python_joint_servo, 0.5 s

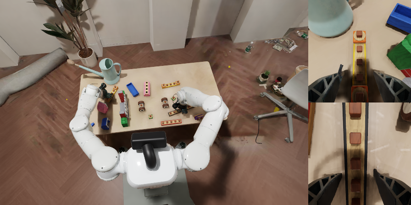R joints 5 -55 -48 -74 28 8 46, 458 -255 14, 0 0 -100, 95 30 0, 52. L joints 20 -49 -2 -41 -59 32 -32, 616 331 62, 44 -25 -86, -48 -88 0, 51. Camera -138 -21 1304, 46 -1 -89, -6 -100 -2
right.servo_j([0.080, -0.954, -0.845, -1.287, 0.496, 0.145, 0.799])
right.gripper.move(0.052)
left.servo_j([0.355, -0.854, -0.029, -0.723, -1.032, 0.558, -0.567])
left.gripper.move(0.051)

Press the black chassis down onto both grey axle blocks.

right.servo_j([0.089, -0.944, -0.847, -1.304, 0.495, 0.151, 0.798])
right.gripper.move(0.000)
